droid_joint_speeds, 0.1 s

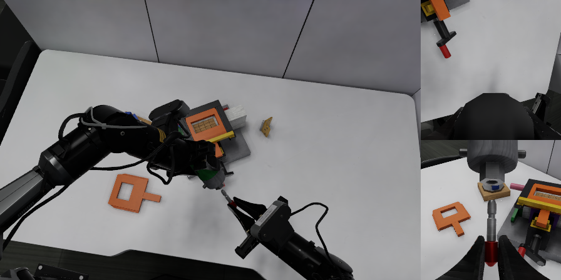R joints 25 76 -18 -53 -42 34, 237 -78 196, 50 80 -33, 84 -55 -6, 11. L joints -35 94 -84 -31 60 -32, 289 -3 270, 8 -61 -79, 13 -78 61, 44. Camera 101 -46 870, 38 6 -92, 16 -99 0

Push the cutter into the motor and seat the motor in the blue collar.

[0.02, 0.00, 0.00, 0.04, 0.02, -0.02, 1.00, 0.00, 0.00, 0.00, 0.00, 0.00, 0.00, 1.00]
